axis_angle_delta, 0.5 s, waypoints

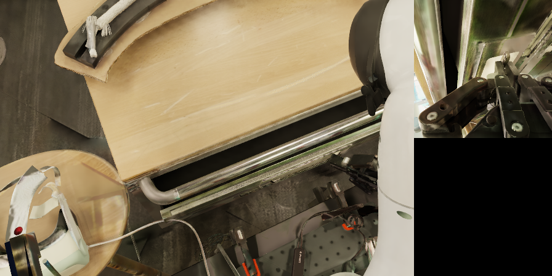R 262 -117 -101, 76 54 -36, -35 -13 -93, 8. Camera 149 226 798, 28 -12 -95, -39 -92 0

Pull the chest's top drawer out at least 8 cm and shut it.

position: -1.2 0.1 0.1; rotation: -0.42 0.73 0.54 1.2; gripper: 0.0
